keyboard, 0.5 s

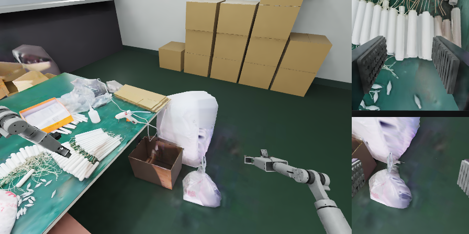R 411 730 555, -4 67 74, 100 2 3, 81. L -508 606 482, -1 95 32, 93 13 -34, 44. Base. Camera 755, 0 63 77, 100 0 0

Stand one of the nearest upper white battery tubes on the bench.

L> d14 f21 w7 k3 q2 j6 x13 B 0 0 -0.1
